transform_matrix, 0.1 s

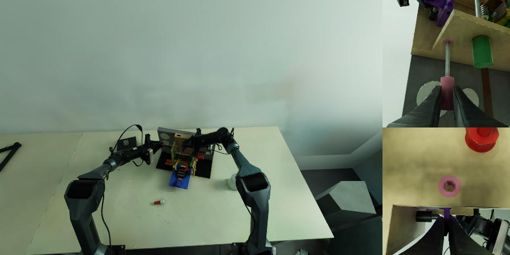R 459 -36 214, 20 81 -55, -98 22 -3, 5. L 486 101 184, 53 -81 -25, -34 7 -94, 14. Camera -54 -41 936, 66 -3 -75, -3 -100 1
right matrix: -0.100 -0.976 0.196 0.459 -0.543 0.218 0.811 -0.036 -0.834 -0.026 -0.552 0.214; gripper: 0.005
left matrix: -0.775 -0.341 0.533 0.486 -0.586 0.069 -0.808 0.101 0.238 -0.938 -0.253 0.184; gripper: 0.014

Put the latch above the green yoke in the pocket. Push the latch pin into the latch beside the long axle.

right matrix: -0.099 -0.976 0.195 0.459 -0.543 0.217 0.811 -0.035 -0.834 -0.026 -0.552 0.214; gripper: 0.000
left matrix: -0.775 -0.327 0.541 0.485 -0.594 0.084 -0.800 0.095 0.216 -0.941 -0.260 0.185; gripper: 0.000
